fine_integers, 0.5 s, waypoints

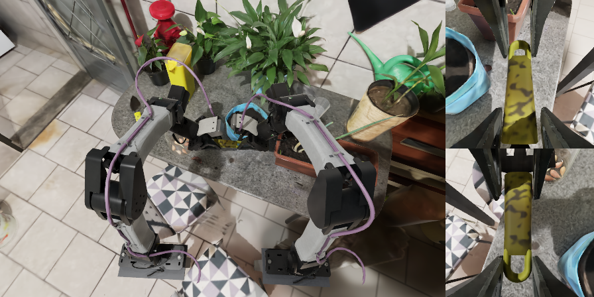R 341 -40 187, -4 63 -77, 100 -4 -7, 25. L 342 38 186, -3 -78 -62, -100 3 2, 33. Camera -15 14 832, 46 1 -89, 4 -100 1
34102,-4009,18719,-18611,-17495,-5871,2483,34160,3844,18615,16577,-16902,7834,3268

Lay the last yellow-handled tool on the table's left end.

34178,-4056,18821,-18643,-17522,-5941,1152,34366,3631,18646,16501,-16977,7855,1138
